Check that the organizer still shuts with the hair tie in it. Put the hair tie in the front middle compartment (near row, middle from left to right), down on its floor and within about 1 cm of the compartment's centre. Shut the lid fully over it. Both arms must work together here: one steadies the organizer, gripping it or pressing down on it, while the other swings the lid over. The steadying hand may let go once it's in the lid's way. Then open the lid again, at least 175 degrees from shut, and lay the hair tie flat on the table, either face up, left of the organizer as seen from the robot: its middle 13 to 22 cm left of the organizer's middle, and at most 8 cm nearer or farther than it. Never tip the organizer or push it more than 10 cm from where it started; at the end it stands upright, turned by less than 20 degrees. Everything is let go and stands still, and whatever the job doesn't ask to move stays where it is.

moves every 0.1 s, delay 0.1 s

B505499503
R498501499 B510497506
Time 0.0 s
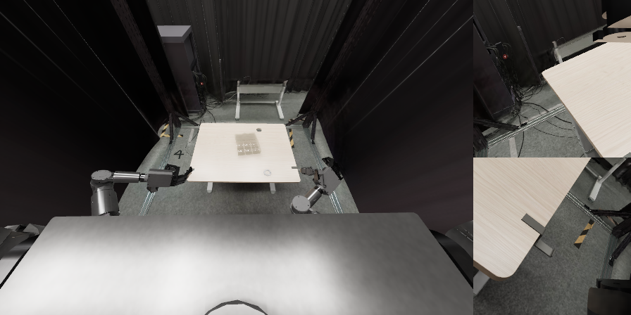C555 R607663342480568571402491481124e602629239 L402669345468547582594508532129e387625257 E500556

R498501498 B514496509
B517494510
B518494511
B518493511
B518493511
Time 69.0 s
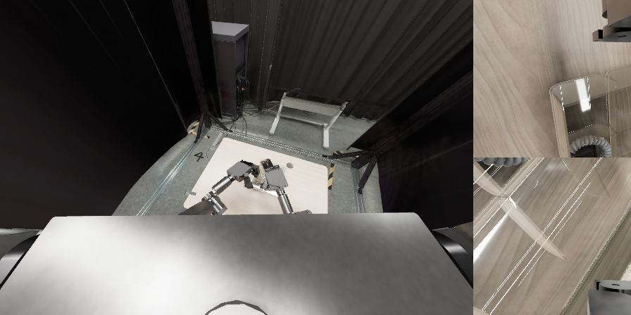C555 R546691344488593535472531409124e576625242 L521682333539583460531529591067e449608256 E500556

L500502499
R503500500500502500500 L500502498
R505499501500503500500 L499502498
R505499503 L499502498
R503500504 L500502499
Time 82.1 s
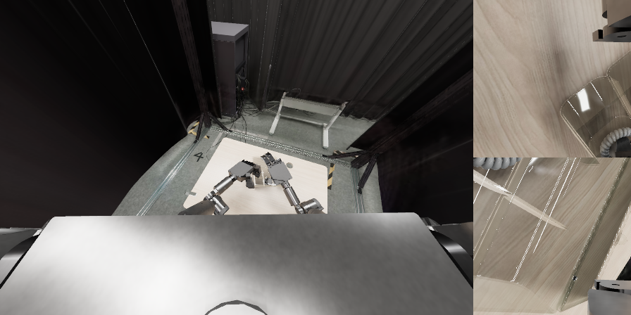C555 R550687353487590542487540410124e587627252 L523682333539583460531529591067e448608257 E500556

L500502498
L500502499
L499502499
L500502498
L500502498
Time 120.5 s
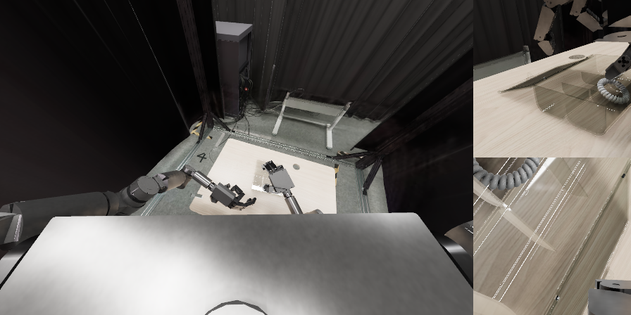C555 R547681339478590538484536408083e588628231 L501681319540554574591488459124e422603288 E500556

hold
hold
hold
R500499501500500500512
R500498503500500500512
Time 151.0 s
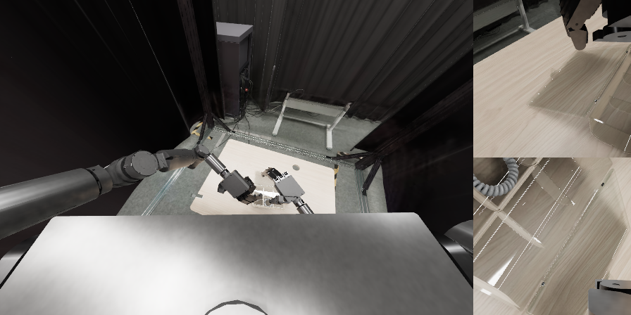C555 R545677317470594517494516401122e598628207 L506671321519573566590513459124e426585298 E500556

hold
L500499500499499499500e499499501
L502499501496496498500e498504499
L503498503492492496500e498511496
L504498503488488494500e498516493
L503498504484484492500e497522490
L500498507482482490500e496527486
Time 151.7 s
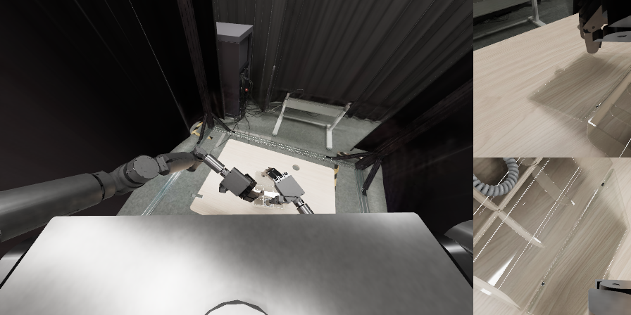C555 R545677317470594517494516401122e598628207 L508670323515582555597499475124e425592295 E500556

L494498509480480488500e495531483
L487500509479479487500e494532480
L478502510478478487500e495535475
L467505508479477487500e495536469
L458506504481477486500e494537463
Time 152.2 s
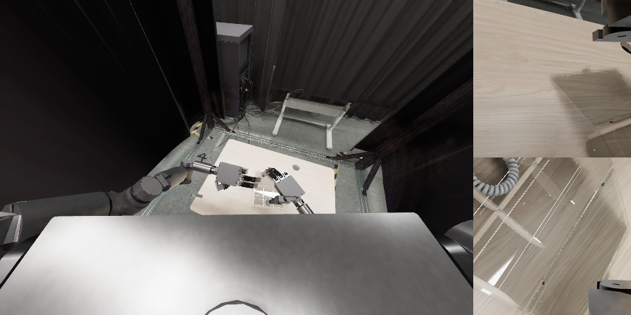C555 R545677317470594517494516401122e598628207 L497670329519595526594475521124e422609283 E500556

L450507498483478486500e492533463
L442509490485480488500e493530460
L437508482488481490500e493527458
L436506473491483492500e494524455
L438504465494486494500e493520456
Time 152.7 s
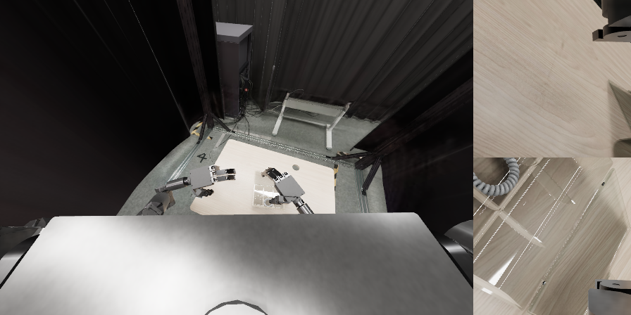C555 R545677317470594517494516401122e598628207 L466674322533594510573468560124e419625262 E500556

L442501459496489496500e492516457
L449497455497492498500e493512458
L456495453498495500500e494508461
L463494455498497501500e495505465
L471493460499498502500e496503469
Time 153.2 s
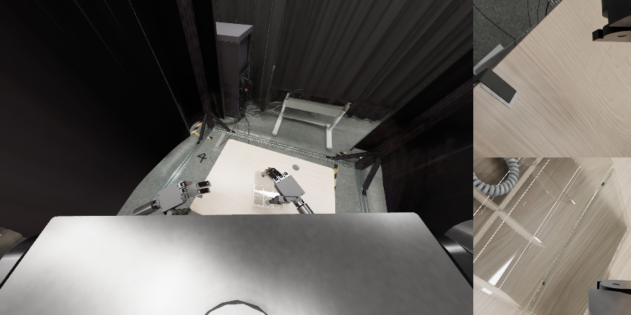C555 R545677317470594517494516401122e598628207 L440672299535593509563469571124e416631241 E500556

L479493466e497501475
L486495474500500502500e498500482
L493497486e499500490
L497499495e499500496
hold
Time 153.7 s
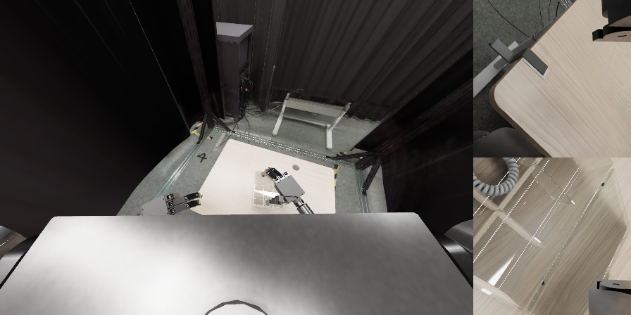C555 R545677317470594517494516401122e598628207 L433670287532594509564471571124e415632232 E500556

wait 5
B500498495
B501496489
B501494484
B501493481
B502493480
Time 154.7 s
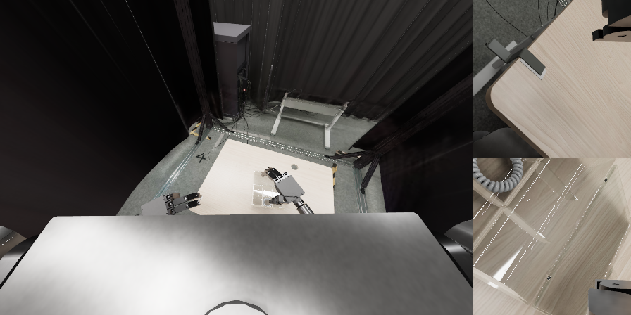C555 R546677317470594517493516402122e598628206 L434670288532594509565471571124e415632233 E500556

B502493479
B502492479
B502492478
B501492478
B501492478
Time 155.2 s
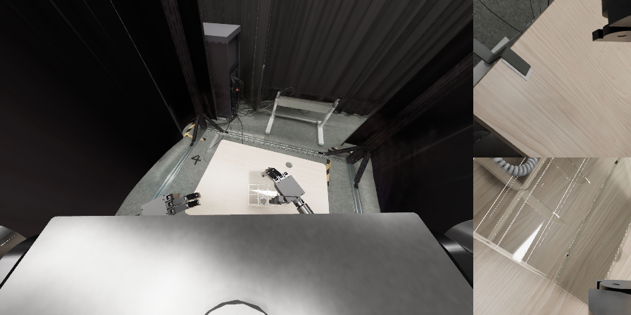C556 R547676316470594517494516401122e600626206 L435668286532594509564471571124e417631231 E500556

B501492479
B502492479
B502492479
B502492479
B502492478
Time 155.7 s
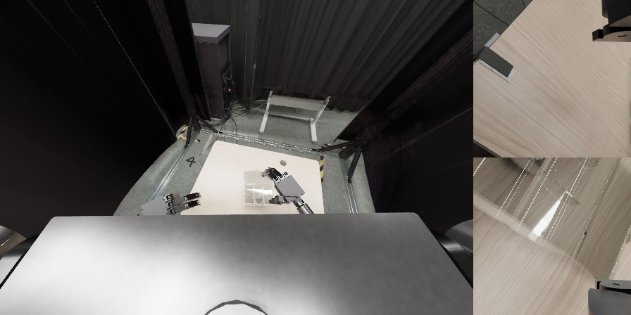C555 R551671315470594517495516401122e604622205 L439664285532594509564471572124e421626229 E500556

B502492478
B502493478
B502493479
B501493479
B501492479
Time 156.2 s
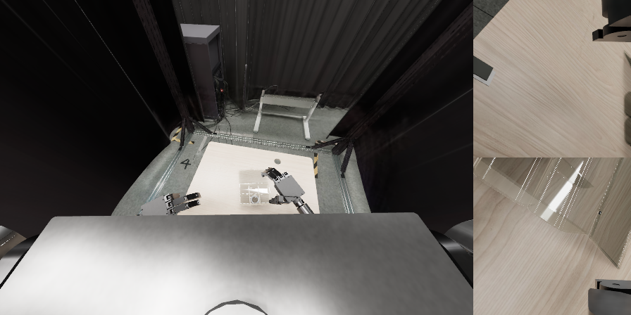C555 R548674318470594517495516401122e602624208 L436666288532594509564471572124e418629232 E500556

B502492479
B502492478
B502492478
B502492478
B502492479
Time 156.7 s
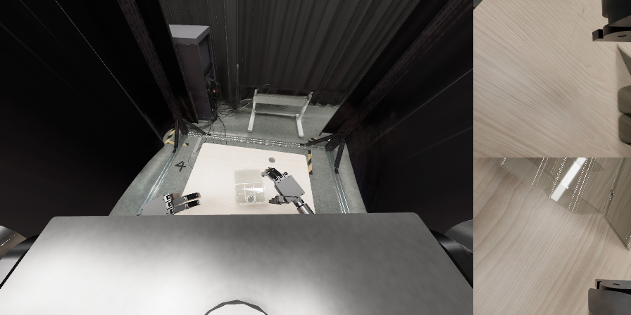C555 R550674320470594517494516401122e602625210 L438667291532594509564471571124e419629235 E500556

B502492479
B502492479
B502492479
B502492478
B502493478
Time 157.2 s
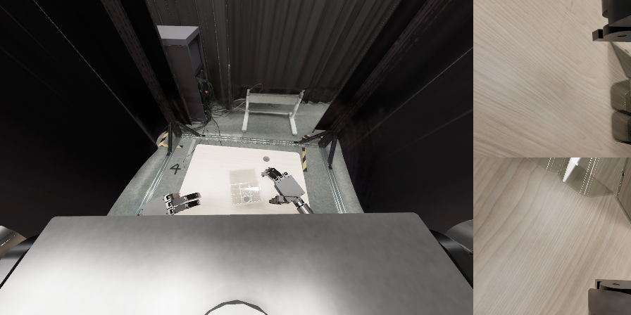C555 R548672317470594517493516402122e599622206 L435664289532594509565471571124e416627233 E500556

B502493478
B501493478
B501492479
B502492479
B502492479
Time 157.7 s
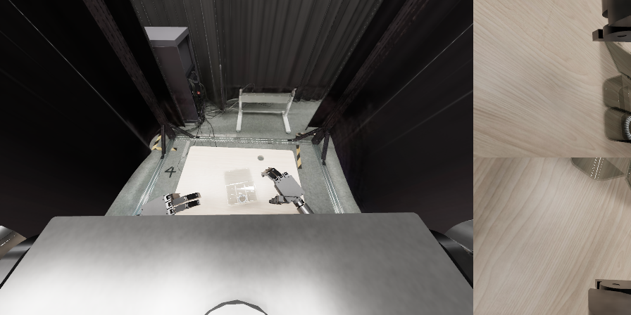C556 R549674316470594517494516401122e601624206 L436666287532594509564471571124e418629231 E500556

B502492479
B502492479
B502492479
B502493479
B502493478
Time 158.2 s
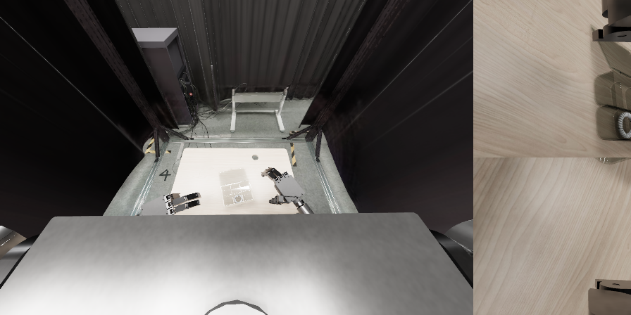C555 R549670316470594517495516401122e603620206 L437662286532594509564471572124e419625230 E500556

B502493478
B502492478
B502492478
B502492479
B502492479
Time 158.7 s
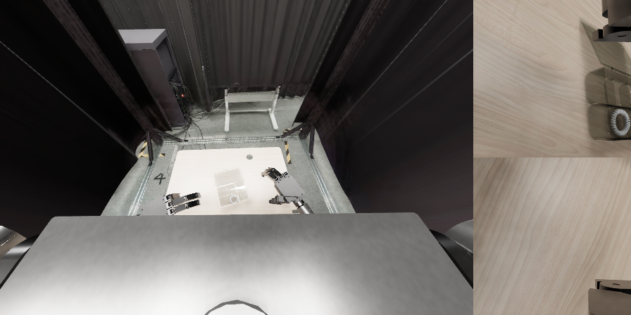C555 R551676319470594517495516401122e605626210 L439668289532594510563471572124e421630233 E500556

B502493479
B502493479
B502493479
B502492478
B502492478
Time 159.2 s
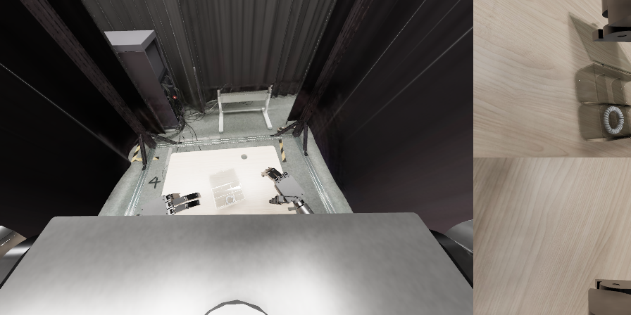C556 R548674315471594518492516402122e599625203 L436667288532594508566471570124e416629232 E500556

B502492478
B502492478
B502493479
B502493479
B502493479
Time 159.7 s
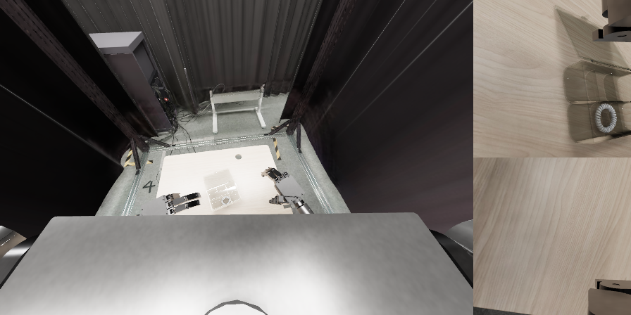C555 R551674323470594517495516401122e605625214 L440667293532594510563471572124e422629237 E500556

B502493479
B502492478
B502492478
B502492478
B502492479
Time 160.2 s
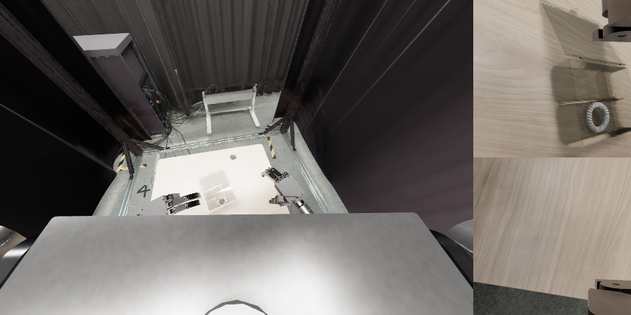C555 R553676318470594517495516401122e606626208 L441668288532594509564471572124e422631232 E500556

B502493479
B502493479
B502493479
B502493479
B502492478
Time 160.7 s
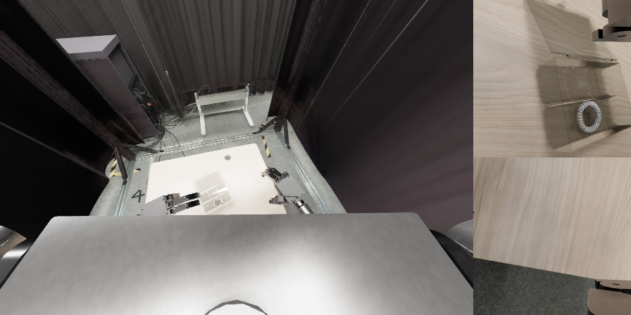C555 R548672318470594517494516401122e600622207 L436664289532594509564471571124e417627233 E500556

B502492478
B502492478
B502492479
B502493479
B501493479
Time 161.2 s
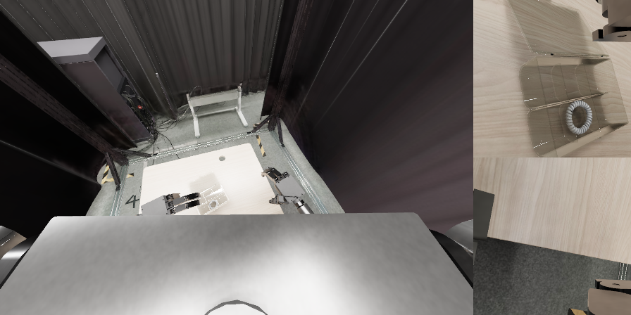C555 R546672323470594517494516401122e598622212 L434665294532594509564471571124e415627238 E500556

B501493479
B501492478
B501492479
B501492478
B501492479
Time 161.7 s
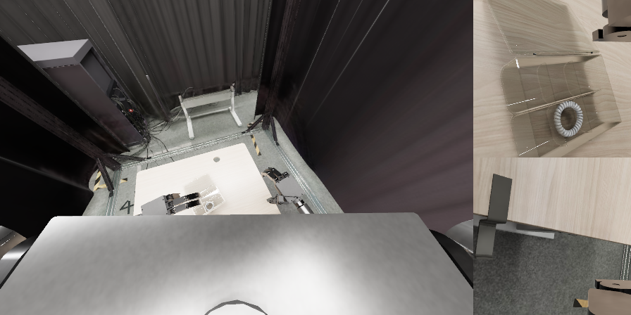C555 R548672317470594517494516401122e600623207 L436665289532594509564471571124e417627233 E500556

B501492479
B501492478
B501492478
B501492479
B501492479
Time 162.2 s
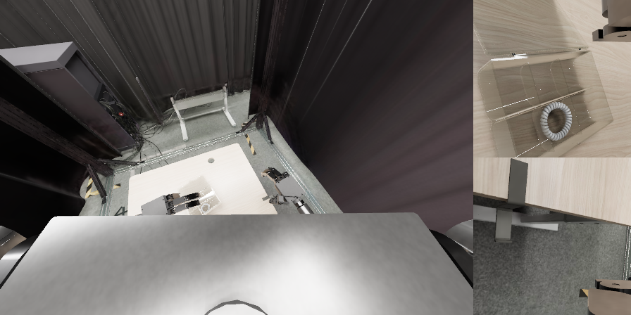C555 R548671317470594517493516402122e600621207 L436663289532594509565471571124e417626233 E500556

B501492479
B501492479
B501492478
B501492478
B501492478
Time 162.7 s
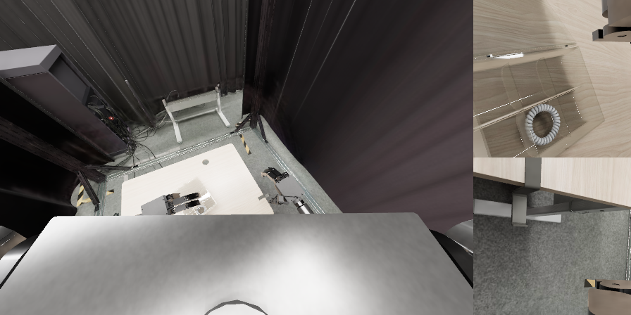C555 R551673319470594517495516401122e605624209 L439666288532594510563471572124e421628232 E500556

B501492478
B501493479
B501493479
B501493479
B501492479
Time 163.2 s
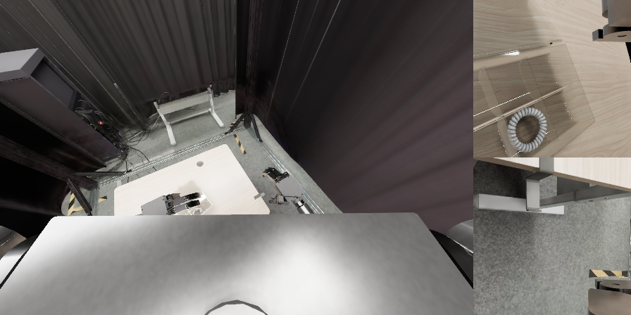C555 R550671316470594517494516401122e602622206 L438664287532594509564471571124e419626231 E500556

B501492479
B501492479
B500494484
B500496490
B500497494
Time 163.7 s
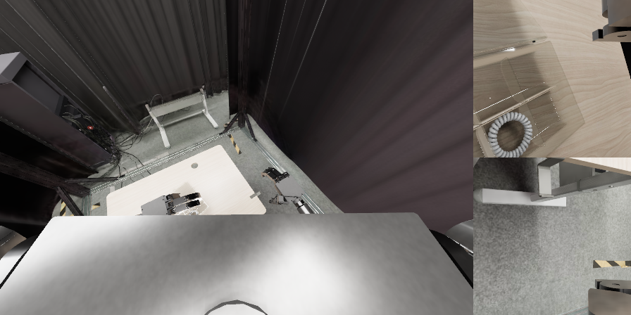C555 R547673319470594517495516401122e600623209 L435666289532594509564471572124e417628233 E500556

hold
hold
hold
hold
R500501500e500501500 L500500500e500501501
R500502500e500502500 L500501500e500502501
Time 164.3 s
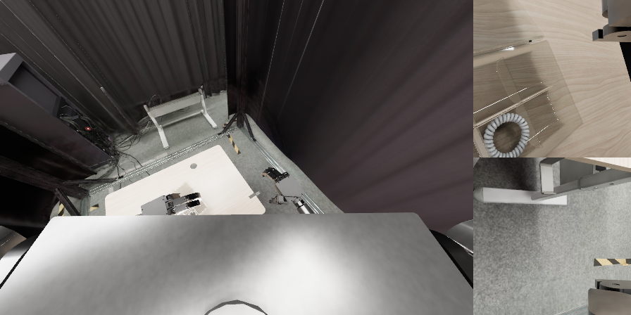C555 R548669317470594516495516401122e602619208 L436661286532594510563471572124e418624231 E500556

R500502500e500503500 L500502500e500503501
R500502500e500504499 L500502500e500504500
R500502500e500504499 L500503500e501505500
R500504500e500504500 L500504501e500504501
R500503500e500503500 L500503501e500503501
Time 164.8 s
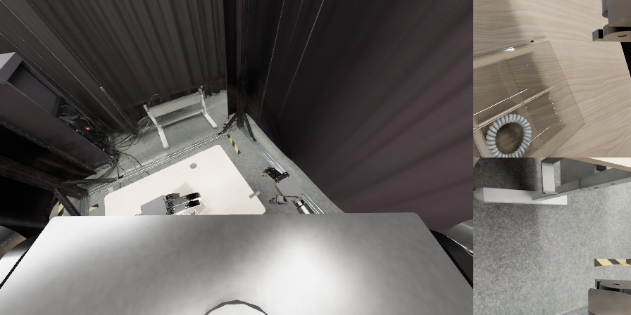C555 R543676317470594516495515401122e596626208 L431668288532594509564471571124e413630232 E500556

R500503500e500504500 L500503500e500504500
R500503500e500505499 L500503499e501505499
R500502501e500506499 L500503500e501506500
R500503500e500504500 L500504500e500504500
R500502500e500502500 Le500502500
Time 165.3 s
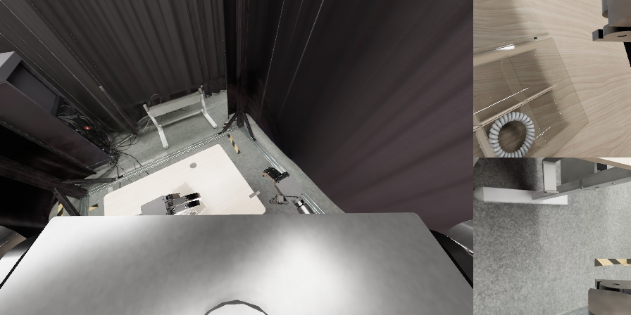C555 R543675318470594517495516401122e596625208 L431668288532594509564471571124e413630232 E500556

Re500502500 Le500502500
Re500502499 Le500502500
Re500502499 Le500502500
Re500502499 Le500502500
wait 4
R493500496502496499500 L503505504
R487500493504491498500 L506510508
R478499488508484497500 L508514509
